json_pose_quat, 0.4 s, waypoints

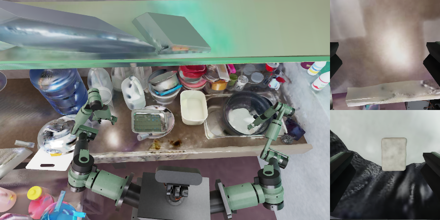R 570 -601 99, 7 5 -100, 52 -86 0, 66. L 408 448 283, -1 2 -100, -1 -100 -2, 75. Camera -172 48 1449, 52 2 -85, 8 -100 2
{"right": {"position": [0.570, -0.601, 0.099], "rotation": [0.012, -0.963, -0.267, -0.042], "gripper": 0.066}, "left": {"position": [0.408, 0.448, 0.283], "rotation": [0.008, -1.000, 0.003, 0.005], "gripper": 0.075}}

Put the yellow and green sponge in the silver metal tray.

{"right": {"position": [0.579, -0.612, 0.034], "rotation": [0.013, -0.961, -0.273, -0.039]}, "left": {"position": [0.406, 0.448, 0.281]}}
